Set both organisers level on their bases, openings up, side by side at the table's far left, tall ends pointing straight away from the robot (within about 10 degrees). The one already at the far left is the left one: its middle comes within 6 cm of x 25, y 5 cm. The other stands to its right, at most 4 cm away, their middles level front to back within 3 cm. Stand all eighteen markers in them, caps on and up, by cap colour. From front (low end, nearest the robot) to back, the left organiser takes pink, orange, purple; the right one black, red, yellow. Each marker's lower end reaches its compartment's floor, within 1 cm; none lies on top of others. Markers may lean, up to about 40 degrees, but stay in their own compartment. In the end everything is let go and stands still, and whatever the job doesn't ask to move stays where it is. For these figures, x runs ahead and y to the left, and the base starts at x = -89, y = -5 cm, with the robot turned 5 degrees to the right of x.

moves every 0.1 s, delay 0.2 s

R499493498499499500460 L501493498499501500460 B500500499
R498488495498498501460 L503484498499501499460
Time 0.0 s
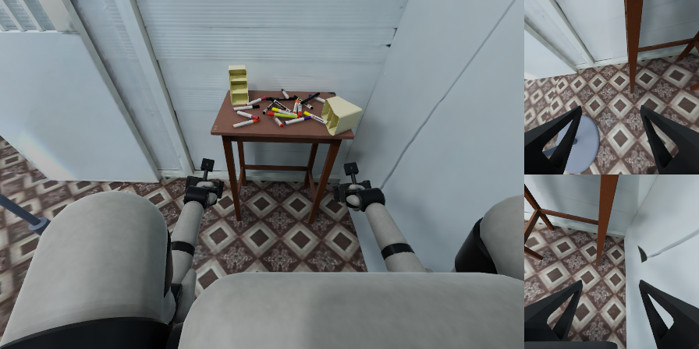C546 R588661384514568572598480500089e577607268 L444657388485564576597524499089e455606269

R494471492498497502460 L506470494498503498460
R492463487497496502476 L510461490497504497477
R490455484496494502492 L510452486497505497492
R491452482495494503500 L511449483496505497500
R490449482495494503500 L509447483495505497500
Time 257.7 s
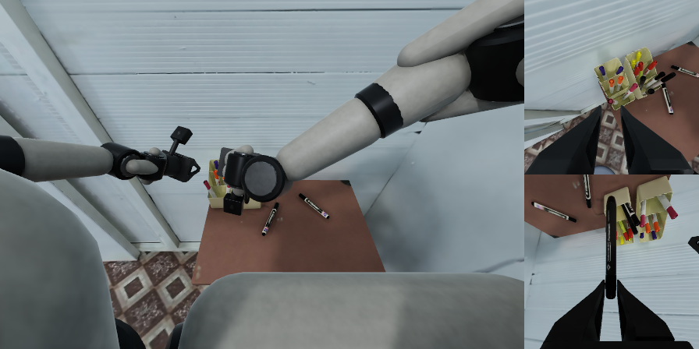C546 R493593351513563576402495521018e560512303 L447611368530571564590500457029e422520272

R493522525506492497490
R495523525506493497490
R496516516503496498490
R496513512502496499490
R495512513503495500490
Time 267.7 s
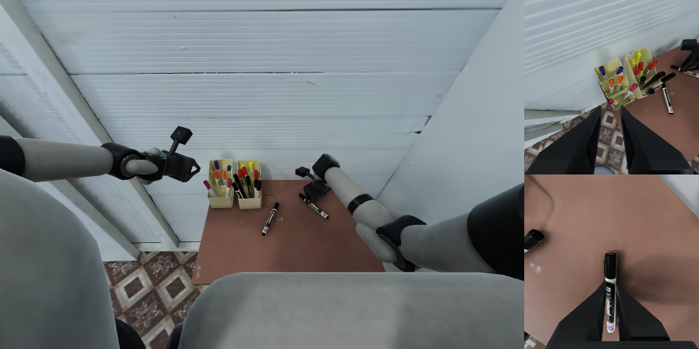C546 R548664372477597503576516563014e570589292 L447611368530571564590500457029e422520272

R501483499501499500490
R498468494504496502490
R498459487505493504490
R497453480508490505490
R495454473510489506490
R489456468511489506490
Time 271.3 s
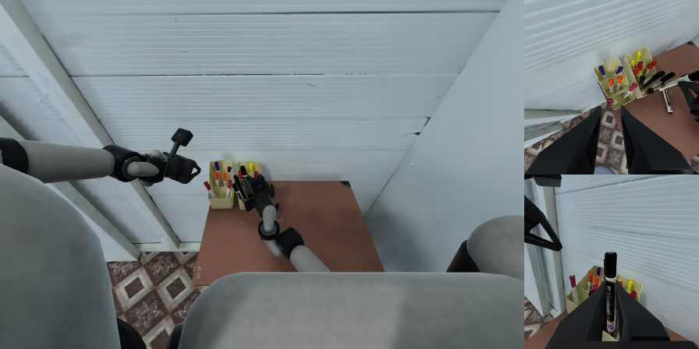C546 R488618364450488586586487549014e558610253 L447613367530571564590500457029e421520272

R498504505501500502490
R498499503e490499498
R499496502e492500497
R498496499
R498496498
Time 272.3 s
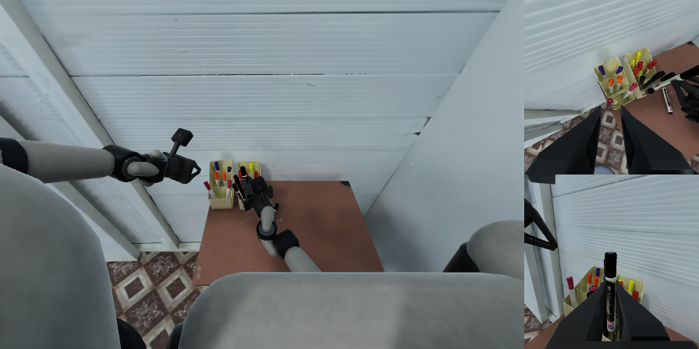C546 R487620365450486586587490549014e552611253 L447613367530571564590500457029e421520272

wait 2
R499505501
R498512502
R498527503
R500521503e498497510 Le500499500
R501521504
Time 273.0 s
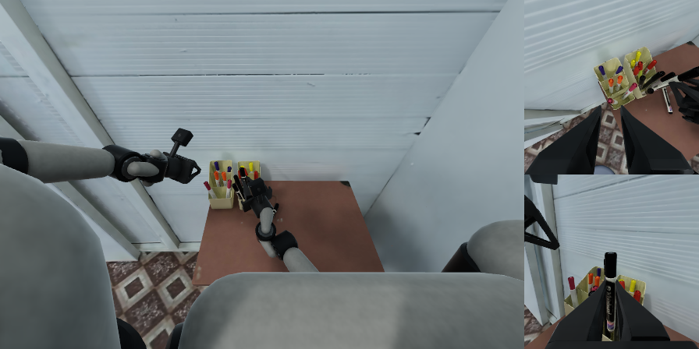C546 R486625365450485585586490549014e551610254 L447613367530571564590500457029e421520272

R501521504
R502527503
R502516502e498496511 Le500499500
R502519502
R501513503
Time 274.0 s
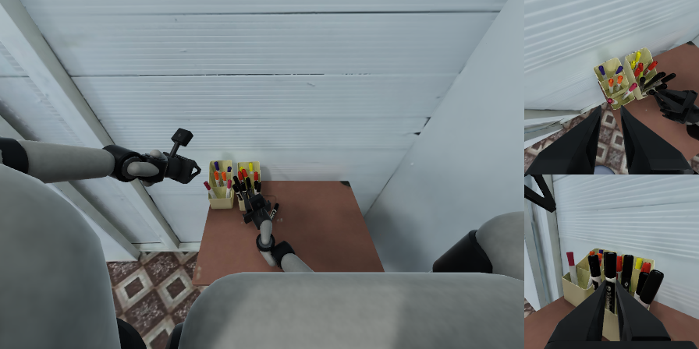C546 R485640366449485585586490550023e547608263 L447613367530571564590500457029e421520273

R503500502
R503500502
R501495501
R499491500
R497480499
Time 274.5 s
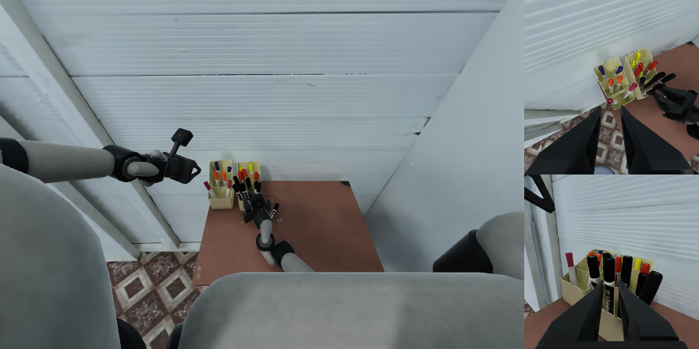C546 R485637367450484585586489549023e548609262 L447613367530571564590500457029e421520273

R497478496
R497478492499497497500
R498479490499495494500
R499486487500491490500e519503482
R499492483500488487500e523501485
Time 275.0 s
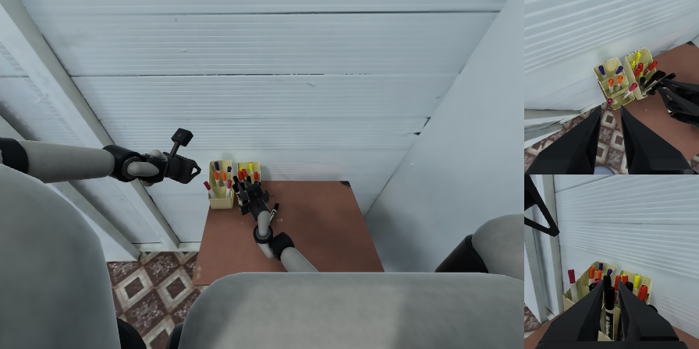C546 R484625366447485584585486551023e552610258 L447613367530571564590500457029e421520273

R501499481500487485500
R504500482500486484500
R505500485500486484500
R507498487501486484500
R508501487501486484500
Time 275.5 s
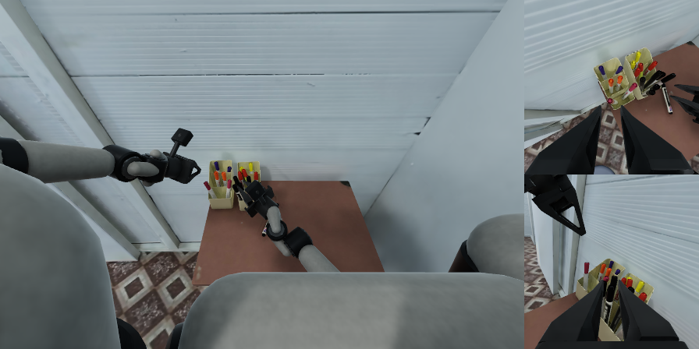C546 R485622358429500570566467567023e566609254 L447613367530571564590500457029e421520273

R509504487501486484500
R510506488501486484500
R511506489501486484500
R513507490501486484500
R514508491501487484500
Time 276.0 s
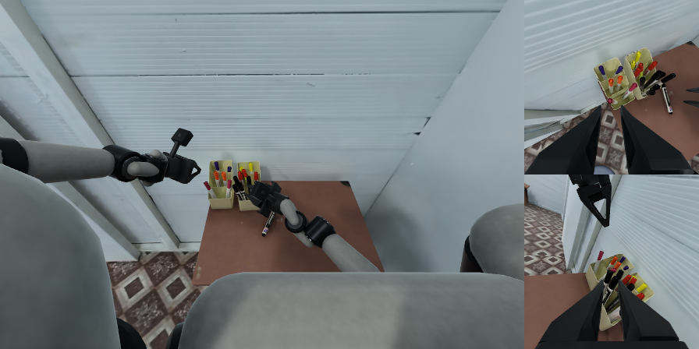C546 R490624352416522549534450580023e582603258 L447613367530571564590500457029e421520273

R515510493501487484500
R515510493501486484500
R516510494501486484500
R516511495501486485500
R516513496501486485500
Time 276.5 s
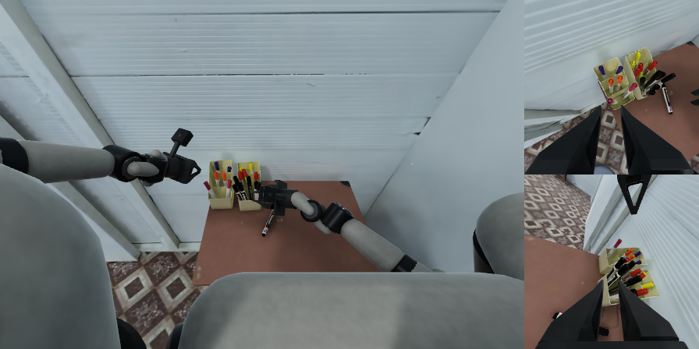C546 R496628350415542532504444583023e591597264 L447613367530571564590500457029e421520273

R518516497501487484500
R517516498501487484500
R517515500501486484500
R516516502501486484500
R516515504501487484500
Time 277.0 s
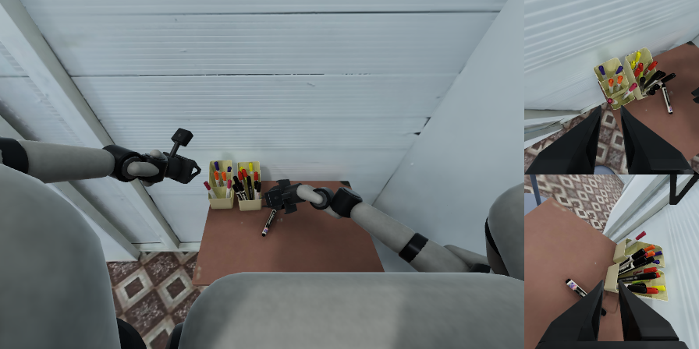C546 R503635348423563514470446578023e595589273 L447613367530571564590500457029e421520273

R514515505500487484500
R511512506501487485500
R510512508501487485500
R510513508501486485500
R508512511501486485500
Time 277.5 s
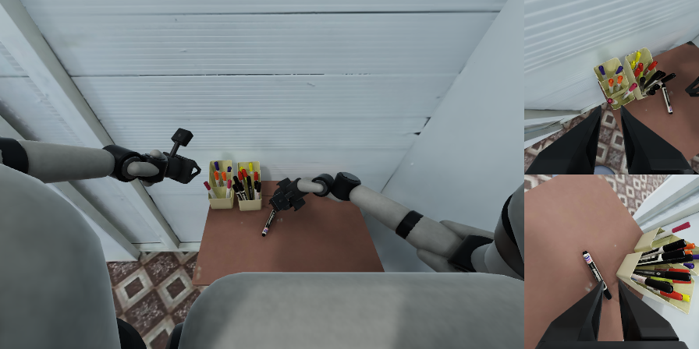C546 R511643351442582499439458567023e592583283 L447613367530571564590500457029e421520273

R506511513501486485500
R503509514501487486500
R501508512501489488500
R500505509501492492500
R499505505500494494500
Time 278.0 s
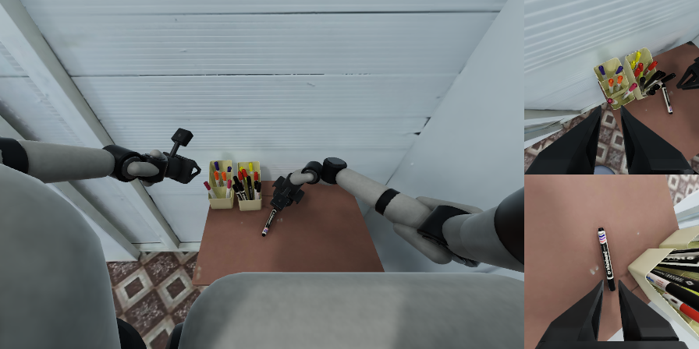C546 R515650358467594490416475549023e582579294 L447613367530571564590500457029e421520273

R501506504500495494500
R500506504500496495500
R500505504500496495500
R500503503499498497500
R500503502500499498500
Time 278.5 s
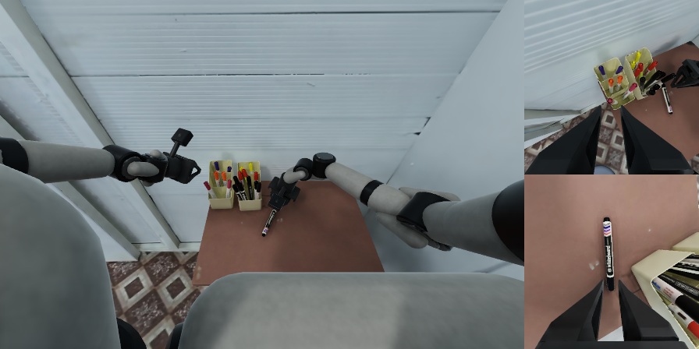C546 R514654359475596489411482542023e576577298 L447613367530571564590500457029e421520273

R501505501500498498500
R501504500
hold
R499498502
hold
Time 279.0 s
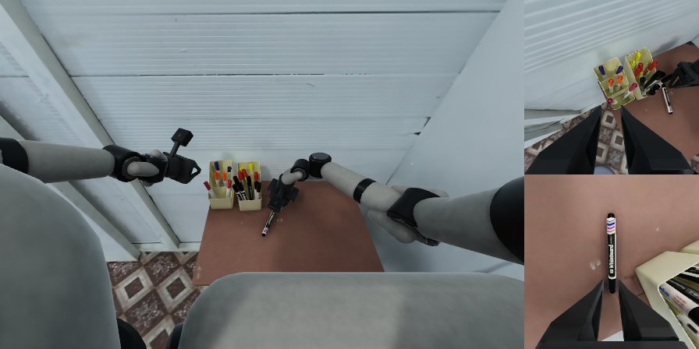C546 R514656360478597487410485541023e572577300 L447613367530571564590500457029e421520273

hold
hold
hold
R499508499
R497517497
R495521495
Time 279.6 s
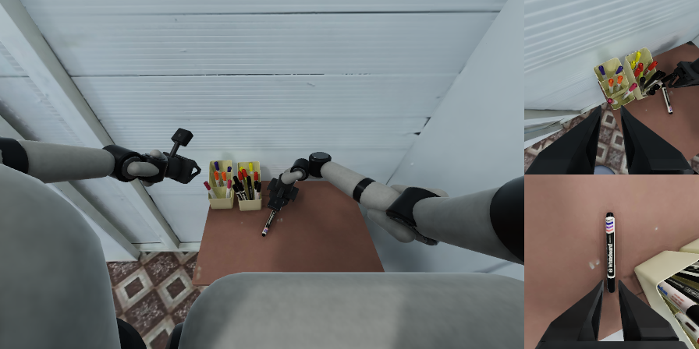C546 R514657360478597488410484540023e571577300 L447613367530571564590500457029e421520273

R493520494499501500500
R494514494
R495508496
R498503498500500501477
R499502498499500500477
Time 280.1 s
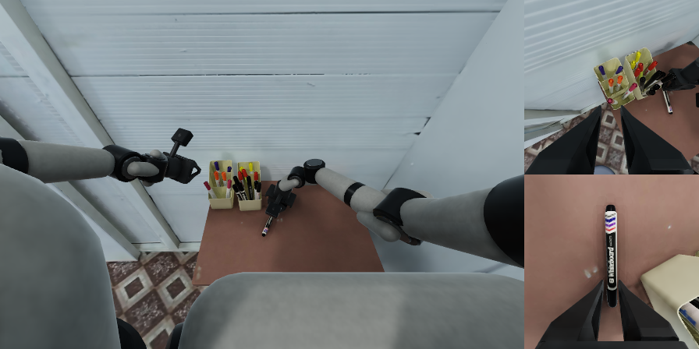C546 R513664360478597489410485541023e566578301 L447613367530571564590500457029e421520273

R499501497499500500487
R500501497499500500487
R500501498500500500487
R500495498
R499490498501500499490
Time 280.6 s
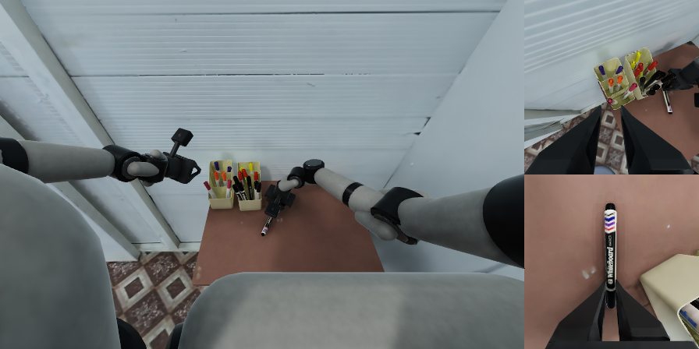C546 R512664359477597488410484541014e568578300 L447613367530571564590500457029e421520273

R501482500505501497490
R504479501508501496490
R504480499511501494490
R504483499514501492490
R500482498516500492490
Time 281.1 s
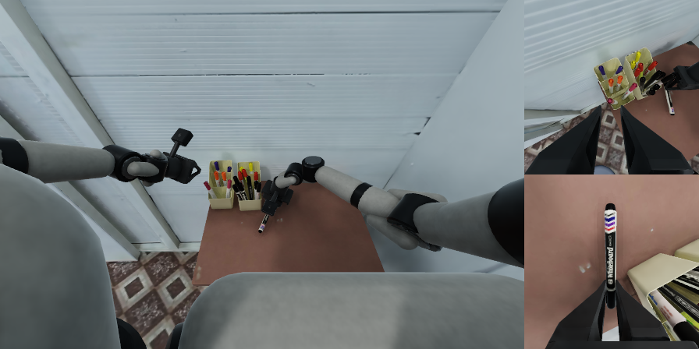C546 R510655360481598500410482539014e574578297 L447613367530571564590500457029e421520273

R499481499516501492490
R497480500516502491490
R495478500517501491490
R492477499517500492490
R492476500517501492490
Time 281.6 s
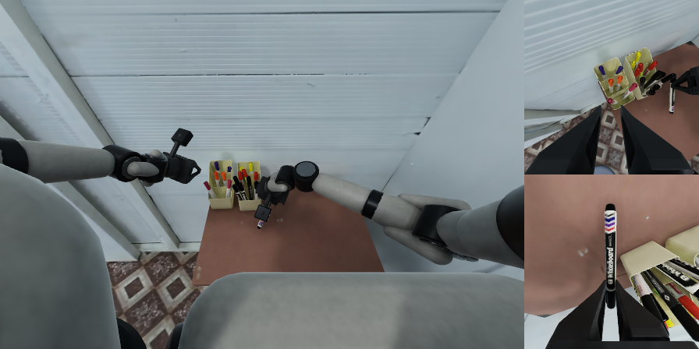C546 R507645360495595531407484534014e582579293 L447613367530571564590500457029e421520273

R492475501517502492490
R490473501517501493490
R489472503517501493490
R486472504517501493490
R485473503518500493490
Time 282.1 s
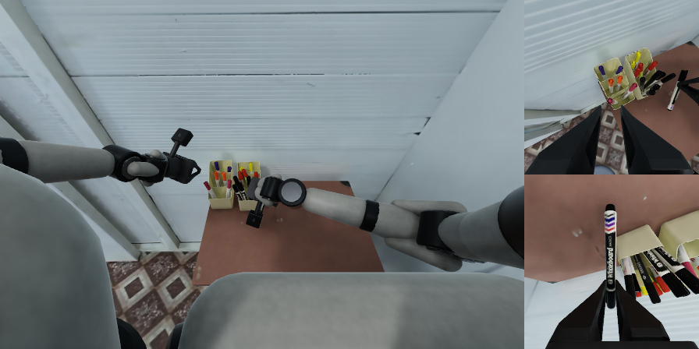C546 R504635360509581558406488531014e581579292 L447613367530571564590500457029e421520273

R486474503518500493490e486493508
R489478504517501493490e485493509
R491479507517502492490
R491482506518502493490
R491485505518501493490
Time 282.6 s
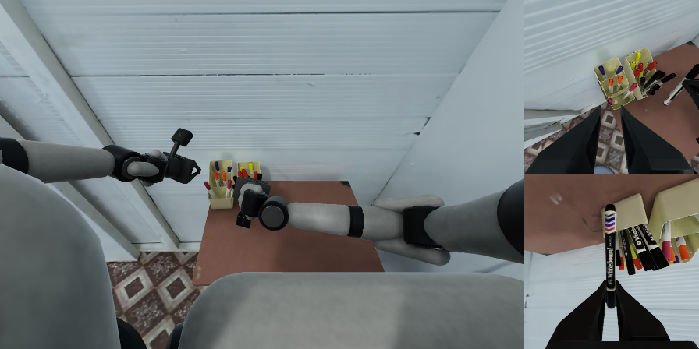C546 R497624361518557580404491528014e574578295 L447613367530571564590500457029e421520273

R494491504516501493490e482490509
R496493505514501494490e481487511
R497491506511501495490
R497490508512502496490
R496494506513501496490
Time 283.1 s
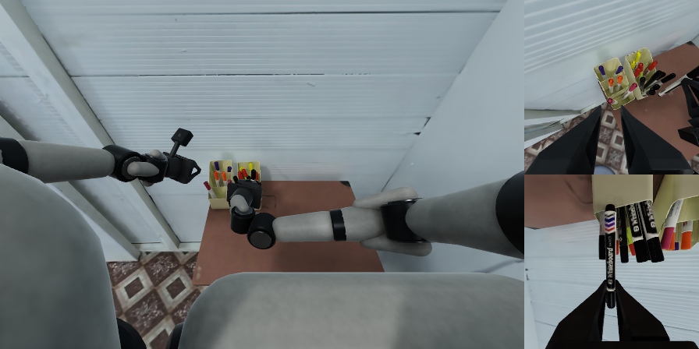C546 R494621363523532592404496526014e566576298 L447613367530571564590500457029e421520273

R498500502509501496490e482490507
R500502500506501497490e484487507
R499494504504501499490
R500492504
R500496501
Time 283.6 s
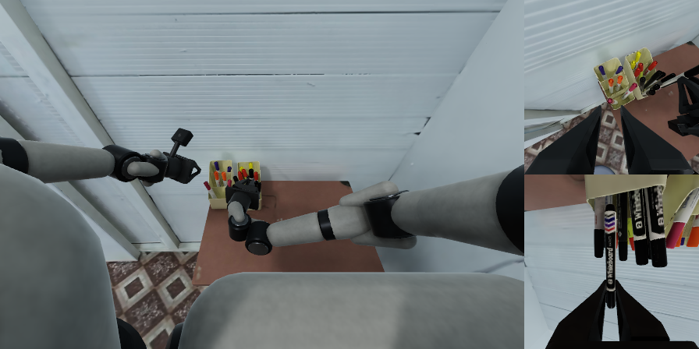C546 R492621364525516595403498526014e560574299 L447613367530571564590500457029e421520273

R502497500
R501497500
R501498501
hold
hold
